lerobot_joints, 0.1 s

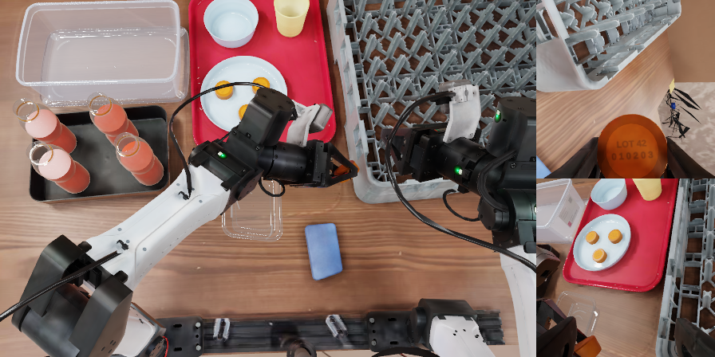R joints -2 57 58 -44 -30 4, 287 -181 267, 66 45 -60, 26 -89 -38, 59. L joints -40 93 61 -11 44 -44, 253 -97 194, -2 -88 -47, -24 -45 86, 38. Camera 24 31 890, 30 -1 -95, -3 -100 0
{"right_j1.pos": -2.2, "right_j2.pos": 57.4, "right_j3.pos": 58.0, "right_j4.pos": -43.9, "right_j5.pos": -29.7, "right_j6.pos": 3.6, "right_grip.pos": 61, "left_j1.pos": -40.0, "left_j2.pos": 93.2, "left_j3.pos": 60.9, "left_j4.pos": -11.0, "left_j5.pos": 44.4, "left_j6.pos": -43.6, "left_grip.pos": 40}

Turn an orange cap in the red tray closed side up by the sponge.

{"right_j1.pos": 0.9, "right_j2.pos": 66.7, "right_j3.pos": 70.5, "right_j4.pos": -58.2, "right_j5.pos": -12.2, "right_j6.pos": -0.8, "right_grip.pos": 62, "left_j1.pos": -48.2, "left_j2.pos": 95.4, "left_j3.pos": 61.3, "left_j4.pos": -10.2, "left_j5.pos": 30.5, "left_j6.pos": -26.4, "left_grip.pos": 35}
